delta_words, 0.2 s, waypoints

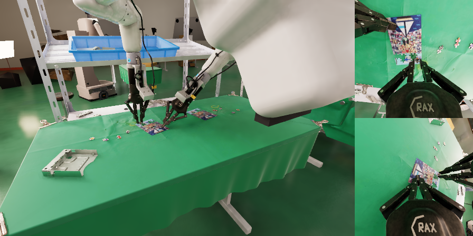R -62 366 744, -64 71 -31, -76 -50 42, 0. L -180 358 785, 0 100 0, -79 0 -61, 17. Camera 381, 0 40 92, 100 0 0

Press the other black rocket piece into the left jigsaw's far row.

R right 0 L right 7 down 1 away 3 ccw 2 close 7
